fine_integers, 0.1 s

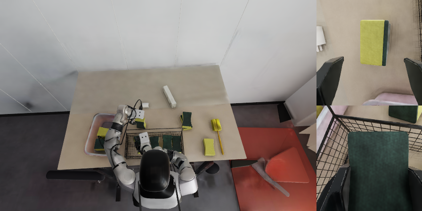R 248 122 93, 58 44 -68, 38 -89 -26, 50. L 387 150 140, 19 -30 -94, -96 12 -23, 66. Camera -82 -21 1110, 50 3 -86, 3 -100 -2
24812,12237,9265,-25462,-3803,-9763,4999,38726,15049,14016,19718,-23172,5454,6576

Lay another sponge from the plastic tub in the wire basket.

25070,12082,8669,-25727,-3425,-9688,3590,38749,14868,14038,19681,-22923,6062,6555
